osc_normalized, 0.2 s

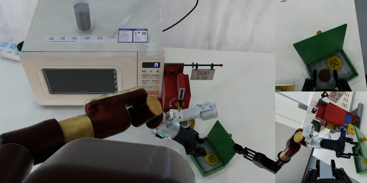R 397 -259 174, 54 83 -12, 31 -33 -89, 26. L 476 -184 34, 5 -70 -72, -100 -8 0, 38. Camera -46 -22 939, 63 5 -78, 8 -100 0

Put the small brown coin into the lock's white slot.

[0.000, 0.000, 0.000, 0.000, 0.000, 0.000, 0.27, 0.001, -0.003, -0.030, 0.000, 0.000, 0.000, -0.06]
